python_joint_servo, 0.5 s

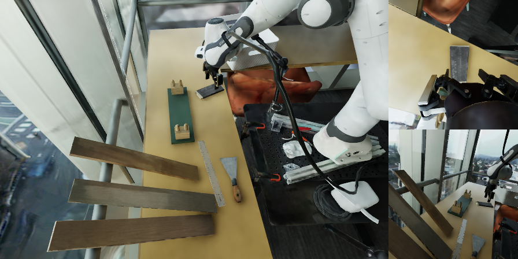R joints -26 39 -12 -107 10 145 -74, 498 -383 61, -2 -1 -100, -51 86 0, 88. Camera 569 499 827, 2 -60 -80, -100 -3 0
arm.servo_j([-0.448, 0.675, -0.207, -1.874, 0.177, 2.535, -1.297])
arm.gripper.move(0.088)

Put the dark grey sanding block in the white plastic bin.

arm.servo_j([-0.472, 0.689, -0.186, -1.852, 0.200, 2.543, -1.330])
